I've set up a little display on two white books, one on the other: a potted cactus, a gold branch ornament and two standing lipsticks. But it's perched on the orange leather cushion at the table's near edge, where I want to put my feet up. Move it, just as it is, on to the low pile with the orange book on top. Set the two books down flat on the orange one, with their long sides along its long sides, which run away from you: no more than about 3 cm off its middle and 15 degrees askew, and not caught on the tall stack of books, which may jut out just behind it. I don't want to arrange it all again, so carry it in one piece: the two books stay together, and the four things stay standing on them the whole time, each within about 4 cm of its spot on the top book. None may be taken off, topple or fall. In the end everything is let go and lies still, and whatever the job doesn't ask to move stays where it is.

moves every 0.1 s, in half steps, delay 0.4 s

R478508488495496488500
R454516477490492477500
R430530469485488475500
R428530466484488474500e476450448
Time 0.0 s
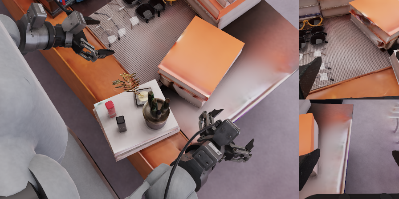C568 R557719320560556558569501427101e447667210 L475724383574559532543496410100e340646326

R449524474488492484500
R446526477488492484500
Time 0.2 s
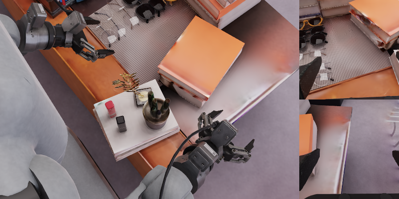C568 R554719318564551557570492429101e444664208 L475724383574559532543496410100e340646326

R444520473487490474500
R446528477489492485500
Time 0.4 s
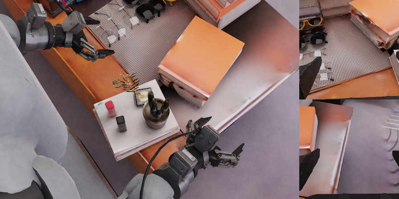C568 R548721314567548557571481432101e442660203 L475724383574559532543496410100e340646326

R449528474489492485500
R446518471487490474500
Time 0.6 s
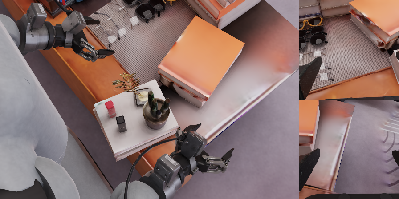C568 R545722313568547557572476434101e441657200 L475724383574559532543496410100e340646326

R449526474488492484500
R447528475488492484500
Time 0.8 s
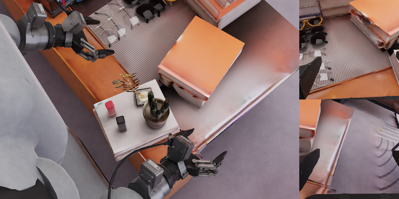C568 R538725310569544557572467439101e439653198 L475724383574559532543496410100e340646326

R447520473487490474500
R448528477489492485500
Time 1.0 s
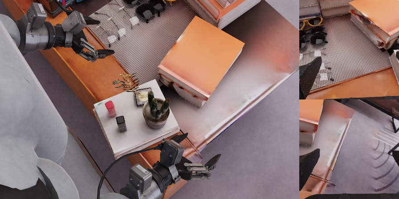C568 R534725307572538558569457442101e437651196 L475724383574559532543496410100e340646326

R449526474489492485500
R444518473487490474500
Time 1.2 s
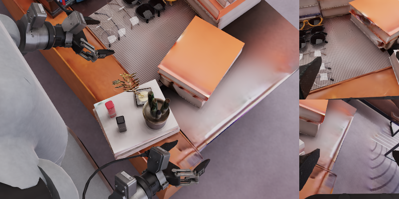C568 R530726305573535558568450446101e436649195 L475724383574559532543496410100e340646326

R449528474488492484500
R449528474488492484500
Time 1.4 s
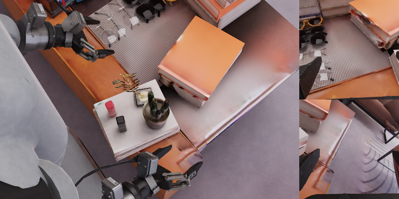C568 R524729302573534559566444450101e435648194 L475724383574559532543496410100e340646326

R444520473487490474500
R450526476491494484500
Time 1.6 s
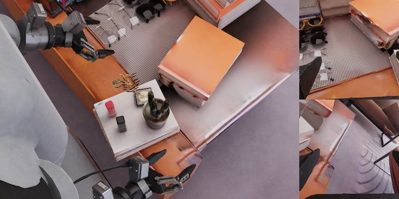C568 R522729301574529560562437453101e434647194 L475724383574559532543496410100e340646326

R450528476491494484500
R444520475487490474500
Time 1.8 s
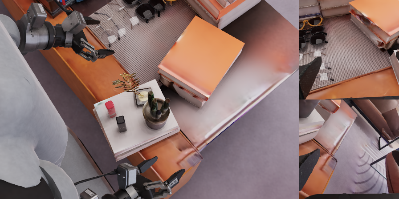C568 R517731298574527561559431458101e433646193 L475724383574559532543496410100e340646326

R451526480488492484500
R453526481488492484500
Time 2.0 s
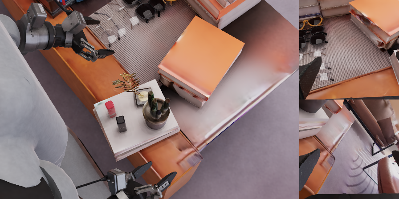C568 R510734295575523562554424464101e432646194 L475724383574559532543496410100e340646326

R444522481487490474500
R454526483489492483500
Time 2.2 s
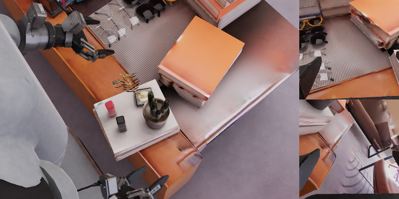C568 R507734294575519564549419467101e432646194 L475724383574559532543496410100e340646326

R452530487488492481500
R445524488485490473500
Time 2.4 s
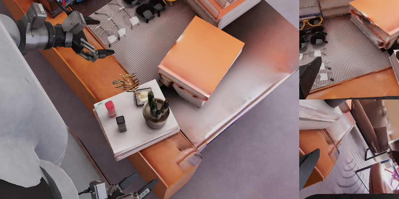C568 R502736291574516565543414473101e431647195 L475724383574559532543496410100e340646326

R454526491491494484500
R455530498489494483500
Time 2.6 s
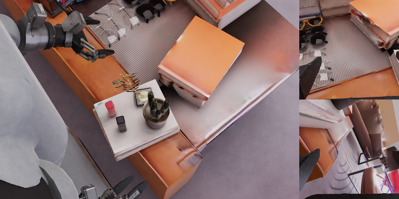C568 R497738290573513567538410477101e431648196 L475724383574559532543496410100e340646326

R447530508487490474500e509536530
R454530507489492483500e512526522
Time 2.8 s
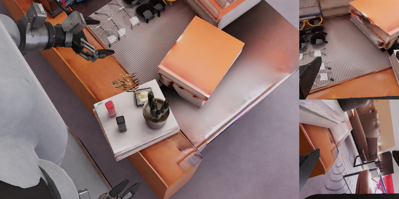C568 R493739289572509569530406481101e431649197 L475724383574559532543496410100e340646326

R464530523491492487500
R465528541492494486500
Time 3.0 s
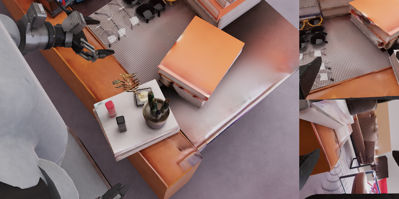C568 R487742288571506570522403486101e431652201 L475724383574559532543496410100e340646326

R463528548493494487500
R475522532495496491500
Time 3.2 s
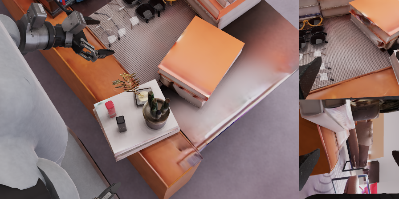C568 R482745289569504572515402491101e432655203 L475724383574559532543496410100e340646326

R485518525496496493500
R486514526496498493500e513522520
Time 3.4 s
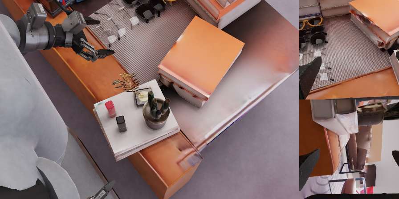C568 R480747291568503573511401494101e432657205 L475724383574559532543496410100e340646326

R486512526497498494500e515520519
R486510524499496496500
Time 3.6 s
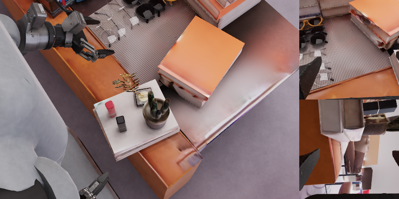C568 R476749296567502574507400496101e431660210 L475724383574559532543496410100e340646326

R491510517
R492506515497498497500
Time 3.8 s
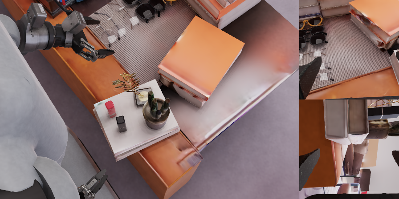C568 R475751298567501575504400498101e432663213 L475724383574559532543496410100e340646326

R492506515
R492506515500498497500
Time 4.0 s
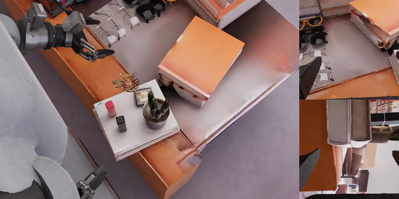C568 R474752301566501575502400499101e433664214 L475724383574559532543496410100e340646326

R492506515500498497500e514514512
R495506510e515510505
